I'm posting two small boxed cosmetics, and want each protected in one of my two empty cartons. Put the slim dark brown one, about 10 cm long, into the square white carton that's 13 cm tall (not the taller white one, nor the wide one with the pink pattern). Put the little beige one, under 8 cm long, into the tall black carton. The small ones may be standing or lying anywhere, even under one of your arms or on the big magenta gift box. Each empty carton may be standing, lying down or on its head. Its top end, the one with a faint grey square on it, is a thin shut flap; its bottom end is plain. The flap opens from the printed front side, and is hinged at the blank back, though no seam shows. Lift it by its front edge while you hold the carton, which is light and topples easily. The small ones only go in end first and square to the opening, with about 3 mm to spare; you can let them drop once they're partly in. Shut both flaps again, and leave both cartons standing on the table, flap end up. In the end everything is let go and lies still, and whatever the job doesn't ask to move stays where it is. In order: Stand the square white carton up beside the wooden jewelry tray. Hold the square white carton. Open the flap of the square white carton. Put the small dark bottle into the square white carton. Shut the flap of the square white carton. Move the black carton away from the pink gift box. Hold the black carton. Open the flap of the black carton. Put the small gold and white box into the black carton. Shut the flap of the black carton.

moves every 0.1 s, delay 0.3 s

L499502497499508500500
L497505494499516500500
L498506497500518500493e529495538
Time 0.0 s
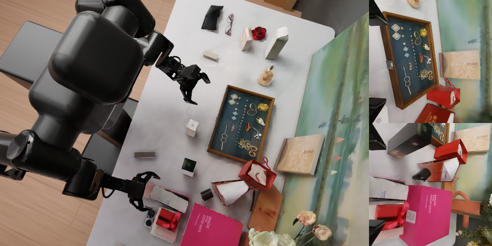C575 R478757248577560480476499403108e358691283 L527754350572556459449502414107e416694412

L498506496499518500493e531494536
L498506496500519499490
L497507496500518500494
L498506495499518500493
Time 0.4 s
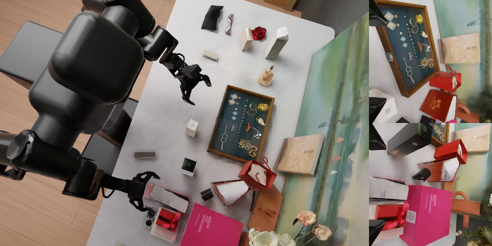C575 R478757248577560480476499403108e358691283 L526755347560555441430500429103e424693421

L498506495499518500495
L498506496500518500493
L499506496499518500495
L499506495499518500493
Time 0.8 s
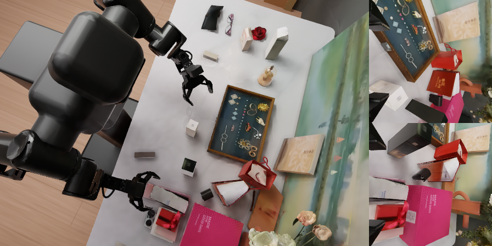C575 R478757248577560480476499403108e358691283 L523758344541554427413499450095e435693429

L498507495499518500495
L497506494499518499493
L498506495499518500495
L498506494499518500493
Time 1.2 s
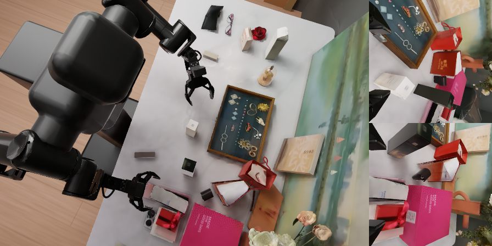C575 R478757248577560480476499403108e358691283 L522760342520553417403498475088e447694433

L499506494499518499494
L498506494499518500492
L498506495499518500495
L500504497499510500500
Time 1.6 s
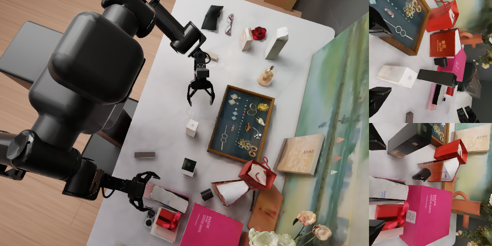C575 R478757248577560480476499403108e358691283 L520762340498551414400498501080e459696434

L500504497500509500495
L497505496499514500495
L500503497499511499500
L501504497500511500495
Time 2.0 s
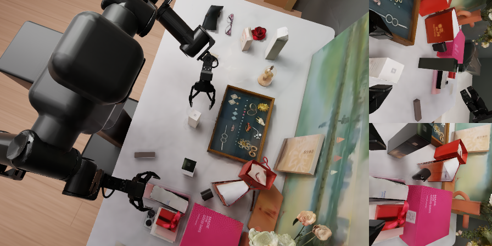C575 R478757248577560480476499403108e358691283 L519764338481550415402498520075e468699431

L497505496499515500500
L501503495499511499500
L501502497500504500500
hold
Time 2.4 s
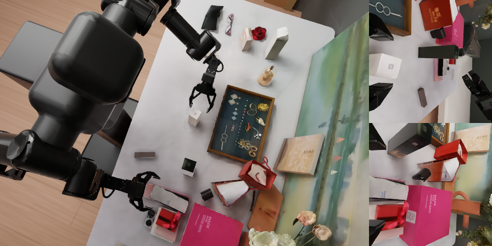C575 R478757248577560480476499403108e358691283 L518765337465549420408499540069e474701428

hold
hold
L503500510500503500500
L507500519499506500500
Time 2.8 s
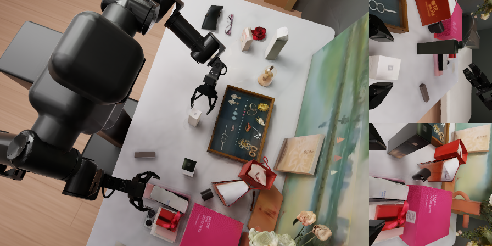C575 R478757248577560480476499403108e358691283 L518765336462549421410499543069e478703425

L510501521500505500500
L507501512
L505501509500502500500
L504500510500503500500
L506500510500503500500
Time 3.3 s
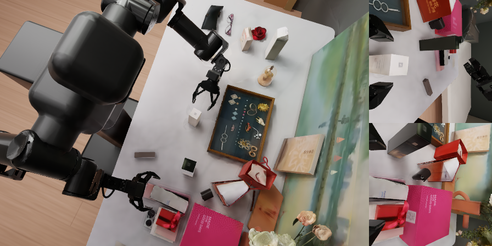C575 R478757248577560480476499403108e358691283 L521766343457548424412499548069e480703424

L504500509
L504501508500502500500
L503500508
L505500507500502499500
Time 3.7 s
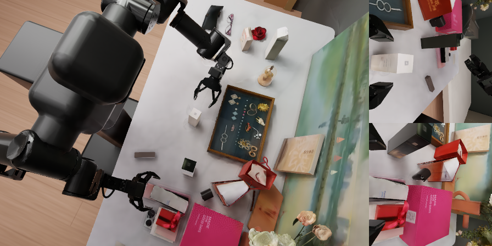C575 R478757248577560480476499403108e358691283 L522766346454548425414499552069e482703424

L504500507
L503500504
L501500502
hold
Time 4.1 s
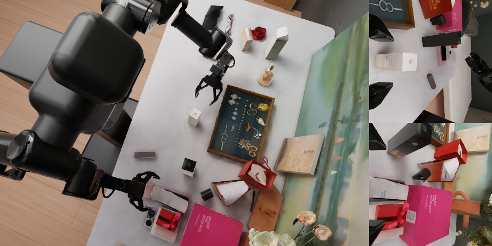C575 R478757248577560480476499403108e358691283 L523766349452548426416499554069e483703423

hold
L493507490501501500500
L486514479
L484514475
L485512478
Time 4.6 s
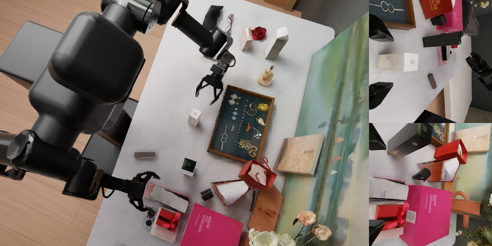C575 R478757248577560480476499403108e358691283 L523767349452549427416499555069e483703422

L487512479
L486512479
L487512480
L493507488
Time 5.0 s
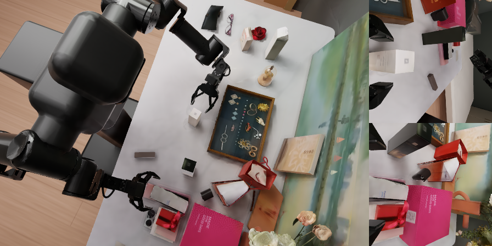C575 R478757248577560480476499403108e358691283 L516773338451549428417499555069e481707418

L498502496500501500460
L501500500500500500460
L500500500500500500460
L499501500500500500460
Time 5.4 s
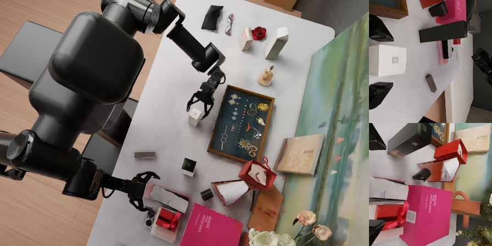C575 R478757248577560480476499403108e358691283 L513776334451549428417499555058e480709416

L499501500500500500460
L499500500500500500460
hold
hold
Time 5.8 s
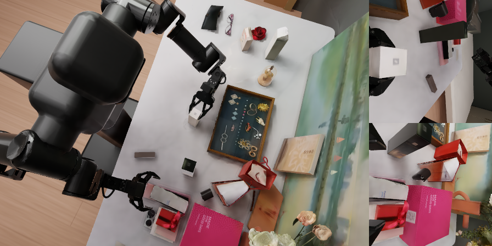C575 R478757248577560480476499403108e358691283 L513775334451549428417499556043e480709416

L500497500
L500494500
L501478500
L502464500
L502474500
L501491500
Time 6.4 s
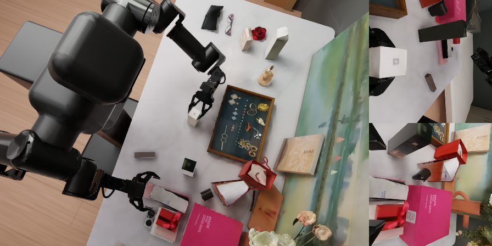C575 R478757248577560480476499403108e358691283 L513772334451548428417498555043e480708418

hold
hold
hold
L502499498500492500490
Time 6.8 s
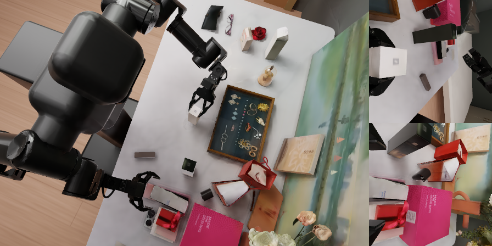C575 R478757248577560480476499403108e358691283 L513766334451549428417499556043e478705423

L503499496500484500490
L500499498500482501490
L500499498500482501490
L500499497500482500490
L500498495500482500490
L499498496500482501490
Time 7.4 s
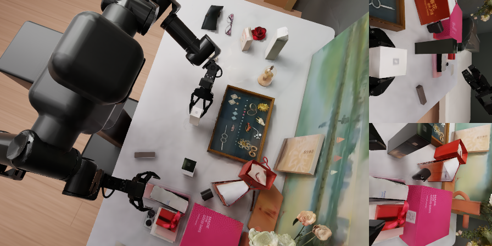C575 R478757248577560480476499403108e358691283 L515766333471549418406499533043e471703426

L500498496500482501490
L500498496500482500490
L501498496500482500490
L501498496499481500490
